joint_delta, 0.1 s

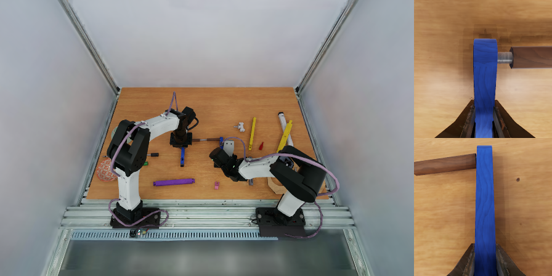R joints 53 99 37 7 30 45, 284 -72 24, 70 10 -71, 0 -99 -13, 14. L joints -29 117 81 -55 0 -29, 327 125 31, 0 1 -100, 1 -100 -1, 14. Camera -107 4 858, 51 0 -86, 0 -100 0

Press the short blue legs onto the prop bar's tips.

R500500500499500500486 L498499490521502498486
